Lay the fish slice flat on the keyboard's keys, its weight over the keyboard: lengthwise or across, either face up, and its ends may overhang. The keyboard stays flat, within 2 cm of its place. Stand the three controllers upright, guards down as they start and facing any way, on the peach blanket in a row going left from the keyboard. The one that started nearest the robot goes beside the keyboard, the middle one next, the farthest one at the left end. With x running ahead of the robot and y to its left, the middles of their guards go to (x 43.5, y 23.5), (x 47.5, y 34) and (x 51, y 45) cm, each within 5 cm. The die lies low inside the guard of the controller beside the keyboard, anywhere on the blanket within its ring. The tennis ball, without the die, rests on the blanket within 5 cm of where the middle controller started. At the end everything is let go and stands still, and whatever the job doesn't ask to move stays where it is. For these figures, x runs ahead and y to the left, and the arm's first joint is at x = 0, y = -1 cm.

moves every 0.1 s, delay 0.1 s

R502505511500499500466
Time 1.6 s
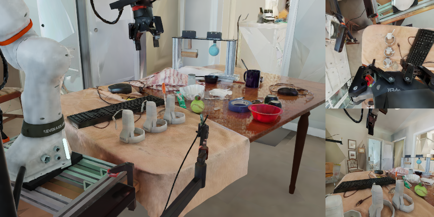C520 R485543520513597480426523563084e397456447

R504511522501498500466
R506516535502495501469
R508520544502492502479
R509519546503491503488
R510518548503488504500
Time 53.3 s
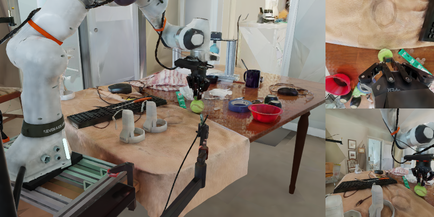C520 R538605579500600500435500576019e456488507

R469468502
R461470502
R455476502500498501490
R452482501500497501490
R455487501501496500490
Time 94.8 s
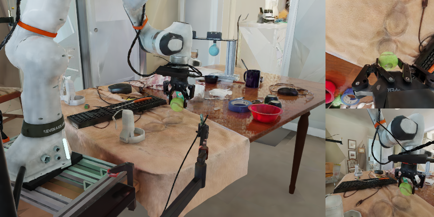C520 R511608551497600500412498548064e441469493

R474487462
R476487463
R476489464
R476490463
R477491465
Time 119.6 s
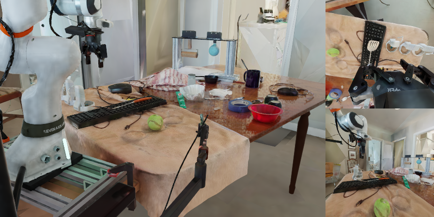C520 R422570579498600501424498565084e410455471

R505499504
R501501503
R500503502
R499503502
R499503502
R499503503
R499503503
R499503503
R499503503
R499503502
R499503502
R500503502
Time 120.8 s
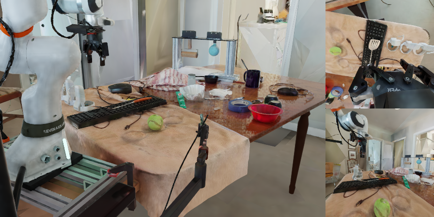C520 R423569580499600500424499565084e411455471

R500502502
R500502502
R500502502
R499502501
R499501501
R499501501
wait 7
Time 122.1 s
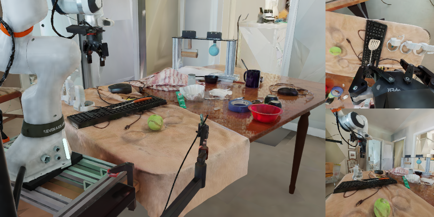C520 R423570580500600500424500565084e411455472

hold
hold
hold
hold
hold
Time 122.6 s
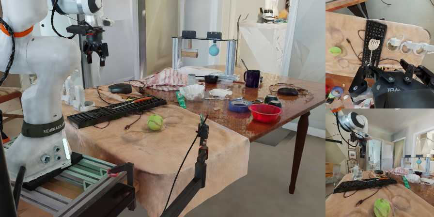C520 R423570580500600500424500565084e411455472

done
